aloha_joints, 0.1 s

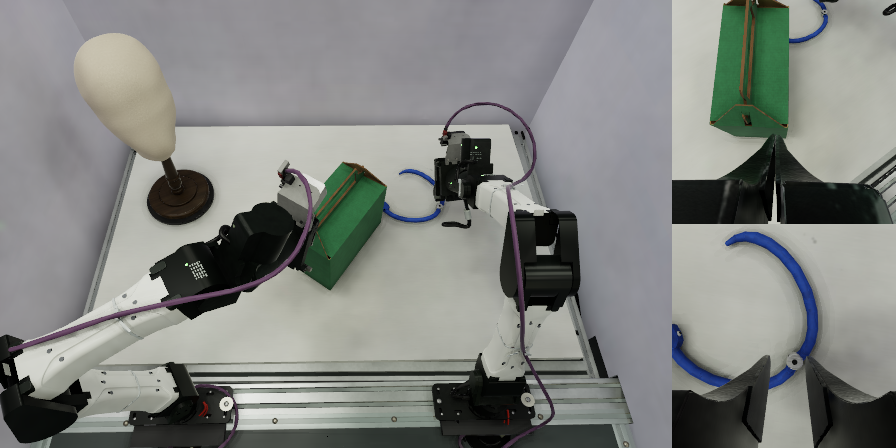R joints 0 111 74 -9 -8 -5, 493 -280 74, 69 14 -71, 16 -99 -4, 30. L joints -59 67 72 -33 -22 -12, 230 37 303, 75 -50 -43, -56 -83 0, 0. Camera -154 3 952, 53 -1 -85, -1 -100 1
[-1.028, 1.168, 1.258, -0.578, -0.376, -0.202, 0.00, -0.002, 1.934, 1.288, -0.153, -0.134, -0.081, 0.31]

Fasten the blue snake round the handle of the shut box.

[-1.042, 1.163, 1.255, -0.614, -0.410, -0.229, 0.00, -0.024, 1.977, 1.292, -0.110, -0.101, -0.097, 0.31]
